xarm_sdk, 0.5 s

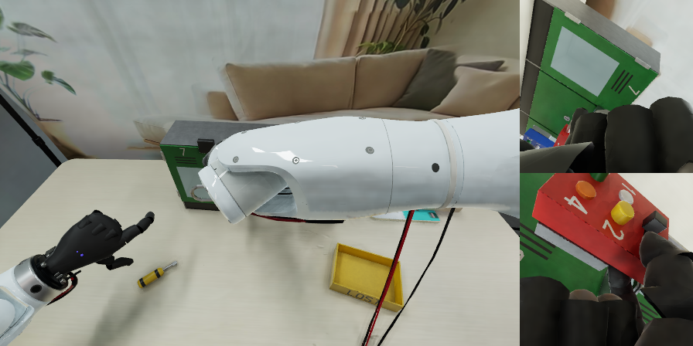R 506 67 236, 2 28 -96, -100 1 -2, 22, tips -5 -137 190, -3 -165 188, -20 -127 109, -5 -129 101, 11 -124 92. L 441 289 170, 66 -24 -71, 57 -45 68, 95, tips -65 75 187, -56 184 194, -34 122 110, -15 126 104, -3 128 97. Camera 161 -12 613, 71 1 -70, 0 -100 -1
right.set_servo_cartesian([506.4, 66.9, 236.1, -178.7, 16.1, -90.2])
right.set_gripper_position(196)
right.move_thumb(-4.8, -137.0, 189.5)
right.move_index(-3.4, -165.5, 188.3)
right.move_middle(-19.8, -126.9, 109.2)
right.move_ring(-4.9, -128.9, 101.0)
right.move_little(11.0, -124.3, 92.3)
left.set_servo_cartesian([441.5, 289.3, 170.1, 136.1, -9.3, 60.8])
left.set_gripper_position(850)
left.move_thumb(-64.7, 74.9, 187.5)
left.move_index(-56.0, 184.0, 194.3)
left.move_middle(-33.5, 122.3, 109.8)
left.move_ring(-14.8, 126.0, 104.5)
left.move_little(-2.8, 128.1, 97.1)

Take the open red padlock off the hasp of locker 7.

right.set_servo_cartesian([495.1, 65.0, 235.6, -178.5, 15.9, -90.3])
right.set_gripper_position(0)
right.move_thumb(-5.3, -137.1, 189.7)
right.move_index(-3.5, -165.7, 188.4)
